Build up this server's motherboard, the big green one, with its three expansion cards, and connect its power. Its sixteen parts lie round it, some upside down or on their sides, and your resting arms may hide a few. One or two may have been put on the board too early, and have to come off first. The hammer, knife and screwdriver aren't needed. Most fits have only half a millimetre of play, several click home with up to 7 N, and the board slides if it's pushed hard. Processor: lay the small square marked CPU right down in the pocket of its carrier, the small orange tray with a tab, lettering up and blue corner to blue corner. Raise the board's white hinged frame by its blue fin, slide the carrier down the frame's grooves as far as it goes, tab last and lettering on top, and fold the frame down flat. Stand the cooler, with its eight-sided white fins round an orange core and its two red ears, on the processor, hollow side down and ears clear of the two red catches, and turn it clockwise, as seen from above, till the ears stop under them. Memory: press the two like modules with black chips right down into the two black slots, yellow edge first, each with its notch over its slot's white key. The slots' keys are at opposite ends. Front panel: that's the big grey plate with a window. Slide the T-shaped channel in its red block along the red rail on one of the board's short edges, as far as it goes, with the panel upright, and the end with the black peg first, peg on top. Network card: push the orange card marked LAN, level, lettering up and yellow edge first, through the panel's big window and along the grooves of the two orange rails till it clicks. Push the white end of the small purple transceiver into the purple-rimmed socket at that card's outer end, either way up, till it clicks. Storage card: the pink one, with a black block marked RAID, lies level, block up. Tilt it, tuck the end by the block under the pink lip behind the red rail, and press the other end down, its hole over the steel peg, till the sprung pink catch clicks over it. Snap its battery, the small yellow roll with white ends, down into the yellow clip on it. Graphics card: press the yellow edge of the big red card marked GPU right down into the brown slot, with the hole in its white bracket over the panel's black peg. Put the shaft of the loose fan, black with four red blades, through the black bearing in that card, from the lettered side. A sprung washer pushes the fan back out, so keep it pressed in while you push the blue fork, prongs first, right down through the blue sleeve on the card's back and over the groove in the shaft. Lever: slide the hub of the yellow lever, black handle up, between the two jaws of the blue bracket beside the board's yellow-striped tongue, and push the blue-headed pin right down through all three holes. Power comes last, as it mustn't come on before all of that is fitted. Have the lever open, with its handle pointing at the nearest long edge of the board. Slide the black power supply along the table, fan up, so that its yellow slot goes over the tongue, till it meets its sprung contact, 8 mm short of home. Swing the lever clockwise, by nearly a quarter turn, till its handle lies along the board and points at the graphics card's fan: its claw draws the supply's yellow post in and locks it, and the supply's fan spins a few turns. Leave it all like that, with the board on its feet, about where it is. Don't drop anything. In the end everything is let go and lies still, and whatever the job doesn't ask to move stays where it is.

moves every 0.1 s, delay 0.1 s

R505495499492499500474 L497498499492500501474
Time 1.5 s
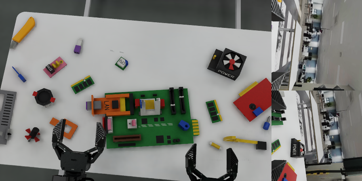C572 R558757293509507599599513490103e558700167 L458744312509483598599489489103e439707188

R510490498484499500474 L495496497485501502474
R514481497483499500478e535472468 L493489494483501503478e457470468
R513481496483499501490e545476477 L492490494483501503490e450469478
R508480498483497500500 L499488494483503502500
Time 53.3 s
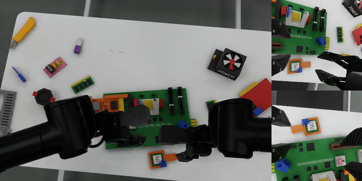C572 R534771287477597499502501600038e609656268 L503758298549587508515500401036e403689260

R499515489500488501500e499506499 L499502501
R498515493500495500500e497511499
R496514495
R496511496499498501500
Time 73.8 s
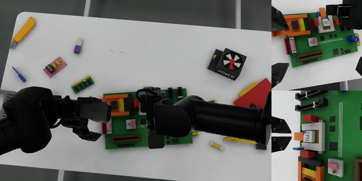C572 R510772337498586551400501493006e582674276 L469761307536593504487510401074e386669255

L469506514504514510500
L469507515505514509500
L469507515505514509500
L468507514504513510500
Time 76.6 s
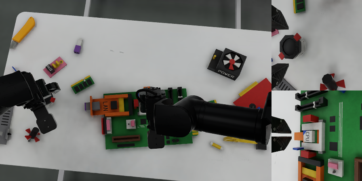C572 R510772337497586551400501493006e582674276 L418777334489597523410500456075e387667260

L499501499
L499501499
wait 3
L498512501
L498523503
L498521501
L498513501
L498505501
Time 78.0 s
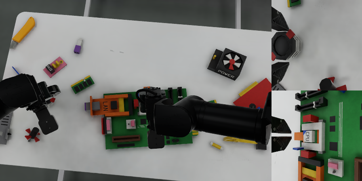C572 R510772337497586551400501493006e582674276 L416785334488596523410499456065e390670262

L501500500500501499489
L501500500500500500489
L500500500499500500489
L500489500
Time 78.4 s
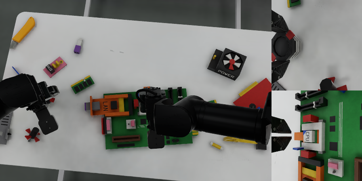C572 R510772337497586551400501493006e582674276 L416785335488597523410499456060e390670262

L501477500
L500465503
L501459505
L501472505
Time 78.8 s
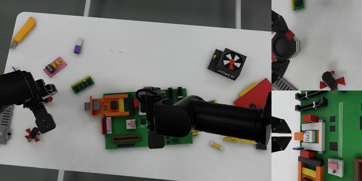C572 R510772337497586551400501493006e582674276 L416776333488597521410498456060e387666260

L501488505
L501498502
L501498501
L500498501
L501499501
L500499502
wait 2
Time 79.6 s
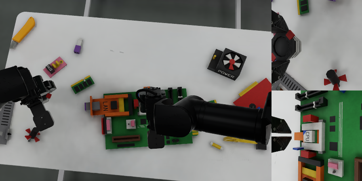C572 R510772337497586551400501493006e582674275 L417771334488597522410499456060e386664259

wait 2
R512494493 L510496498501500494490
R524488486 L520491495501500488490
R524488488 L517492494500500489490
R522488487 L518492494500500489490
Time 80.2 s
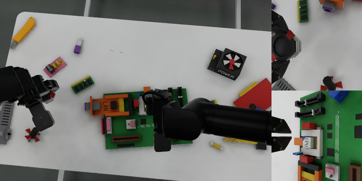C572 R515769334497586551400501493006e588672274 L422769334498597523411509456060e384662257

R526486484 L523491494500500487490
R525489487 L518492494500500489490
R523489487 L518493494500500489490
R526487484 L522491493500501487490
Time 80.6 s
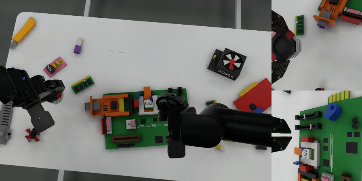C572 R524764329497586551400501493006e599669270 L430766332515596524414524456060e382661255

R524489486 L519493494500501489490
R523489486e524495483 L518493494500500489490
R527487484e528494479 L522491493500500487490
R524490486 L517493494500500490490
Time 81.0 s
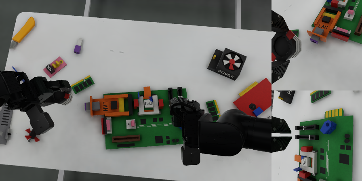C572 R534759323497586551400501493006e609665264 L439762330532592524419540457060e381659253

R508491490503496505500 L520492493501500488490
R496490494506491510500 L527489492501500484490
R497491493506489511540 L529488490500501483490
R497491492506489511540 L529488491500501482490
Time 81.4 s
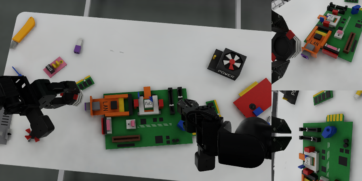C572 R536754321484582556402492484011e618662256 L449757328550583525429556458060e380659252

R498491492506490511540 L527489492500500483490
R497492492506490512534 L528490492499500483490
R497492492506490512523 L530489491499500482490
R498492493506490511513 L528490491500500483490
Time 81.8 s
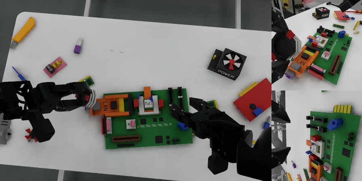C572 R534749319461571559408478466059e625660247 L461751325570567526446573458060e381661252

R497492493506490511505 L528491490500500483490
R499493494506490511500 L529491489499501482490e507518501
R499493494506490511500 L529491489499501482490e508520501
R499493494506491511500 L529489492500500483490
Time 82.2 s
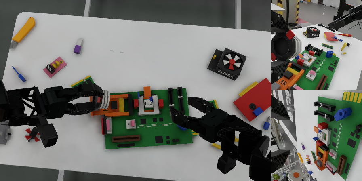C572 R531744317440556557421467449067e628659240 L473745322585546525467585459060e383666253

R499494494506491511500 L529489492500500483490
R499494494506490511500 L530489491500500482490
R500494495506490511500 L529490491500500483490
R499494495506490511500 L529490490500501483490
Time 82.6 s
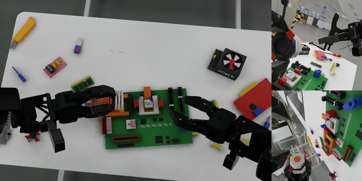C572 R529739315423538551436460434067e629661238 L485739320594522526490591460060e388674255

R497494494506490511500 L529489491500501482490
R496493495507490511500 L530490492500500482490
R496493496507490511500 L529490492500500483490
R497494496506491509500e491517503 L526491492500501485490
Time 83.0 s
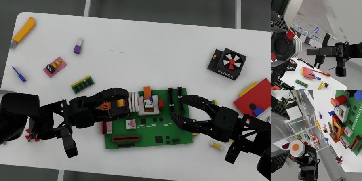C572 R527734313411519541455458421067e627665239 L497734317597497526514591461060e395682257

R499497498503494506500e494513500 L517494494500501490490
R499497499503496506500 L514495496499500492490
R498496498503496506500 L513495496500500492490
R499498497502496505500 L514496495500500492490e515514499
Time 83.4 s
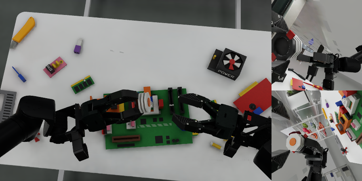C572 R526732312406508533467460415067e624670241 L504730315595482525527588461060e402688259

R499498499502496504500 L511497496500500494490e513512498
R499499499502497503500 L508497498500500495490
R500499499 L506498498500500496490
R499498498502497504500 L503500498
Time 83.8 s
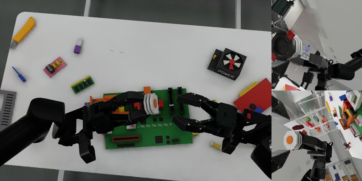C572 R525730311404502528474461412067e621673242 L508729314593474525535585461060e406692259

R498495497504494506500
R497496498504494507500
R499497499503496505500
hold
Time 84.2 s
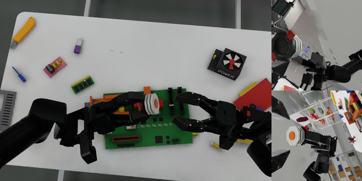C572 R524728310402492520484463408067e618676244 L508729314593473525535585461060e407693259

hold
hold
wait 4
R486499502
R475499504
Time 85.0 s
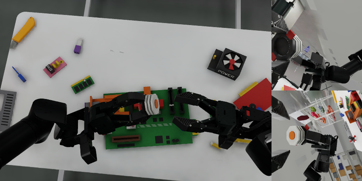C572 R524728311402492520484464408067e617678245 L508729314593473525535585461060e407693259

R473497502
R479497503
R483499502
R484499501
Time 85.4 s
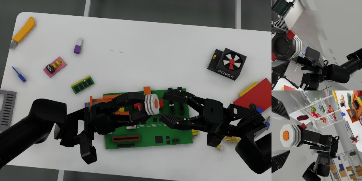C572 R515728312402491520484464408067e614679248 L508729314593473525535585461060e407693259

R487499501
R490499501
R491500501
R494500500
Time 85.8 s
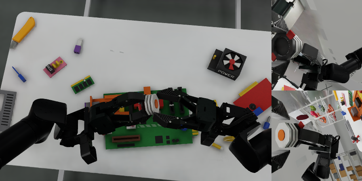C572 R510727313402491520485464408067e612680249 L508729314593473525535585461060e407693259

R495500501
R494500501
R492499501
R495500501
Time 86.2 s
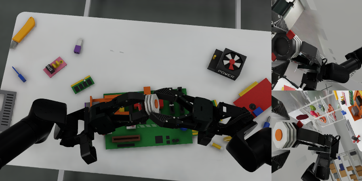C572 R508727313402491520485464408067e612681250 L508729314593473525535585461060e407693259

R497500500
hold
R499500500501500500477
R499500500501500500477
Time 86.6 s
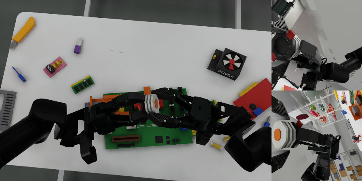C572 R507727313402491519485464408065e611681250 L508729314593473525535585461060e407693259

R500501500500500500482
R500501500500500500489
R500501500500500500489
R500501500500500500489
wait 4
L500500500499500500514
